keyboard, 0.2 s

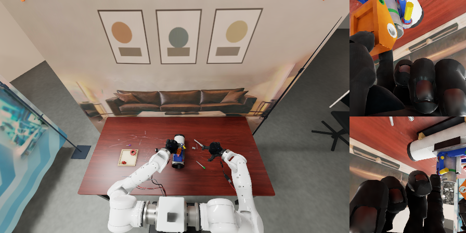R 234 1036 473, -41 91 -13, 30 0 -95, 73, tips -77 -109 163, -51 -199 171, -30 -151 102, -14 -149 95, -2 -130 70. L -3 1010 505, 41 91 10, 15 -18 97, 14, tips -18 142 198, -6 156 185, -1 133 118, 2 131 100, 14 126 83. Camera 1282, -1 77 63, 100 2 0

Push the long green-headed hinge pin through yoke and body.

L> d3 f3 x7
